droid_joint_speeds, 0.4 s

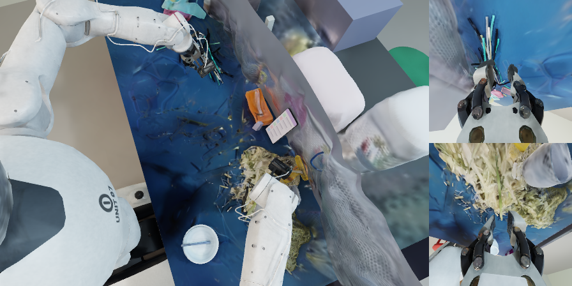R joints -8 -69 -2 -72 -9 22 69, 493 -71 120, 14 9 -99, 53 -85 0, 25. L joints 9 -22 11 -70 72 -40 -13, 478 543 119, 35 8 -93, -92 -17 -36, 25. Camera 298 -113 943, 13 33 -94, 93 -36 0

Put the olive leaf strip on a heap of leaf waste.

[0.04, 0.91, -0.03, -0.98, -0.02, 0.04, 0.02, 0.78, -0.08, 0.46, -0.02, -0.75, -0.34, -0.23, -0.49, 0.78]
